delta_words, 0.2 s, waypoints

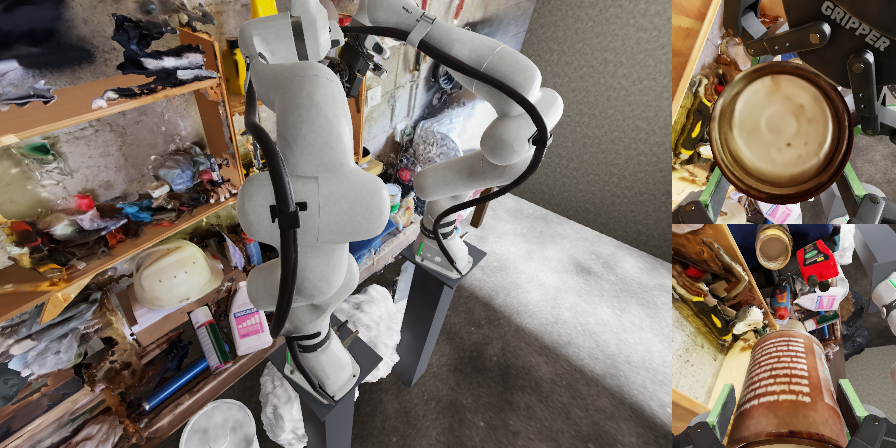R -14 407 1010, -45 88 -16, 48 8 -87, 86. L -51 382 966, 10 90 44, 90 10 -41, 86. Camera 976, 0 66 75, 100 0 0

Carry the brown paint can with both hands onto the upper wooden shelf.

R left 11 up 56 away 14 tipnear 1 cw 5 tipright 3 L left 6 up 37 away 28 tipnear 3 cw 6 tipright 2
